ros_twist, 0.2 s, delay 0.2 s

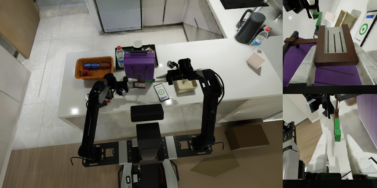R 396 -109 206, 11 95 -29, 89 -23 -39, 31. L 411 30 144, -6 -100 0, -41 2 -91, 58. Camera -141 27 1065, 46 -3 -89, -10 -100 -2

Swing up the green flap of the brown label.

right_twist: {linear: {x: 0.007, y: 0.023, z: -0.014}, angular: {x: 0.02, y: 0.05, z: -0.01}}
right_gripper: {position: 0.032}
left_twist: {linear: {x: 0.000, y: 0.000, z: 0.000}, angular: {x: 0.00, y: 0.00, z: 0.00}}
left_gripper: {position: 0.017}
